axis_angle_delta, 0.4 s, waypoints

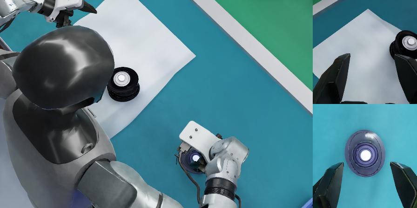R 229 -142 58, -8 35 -93, 98 22 0, 54. L 216 248 159, 59 -54 -61, -67 -74 0, 54. Camera -51 -319 1230, 22 27 -94, 78 -63 0

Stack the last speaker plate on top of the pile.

right position: 0.0 -0.6 -0.3; rotation: -0.59 0.11 -0.80 1.1; gripper: 5.5
left position: 0.0 0.0 0.0; gripper: 5.5
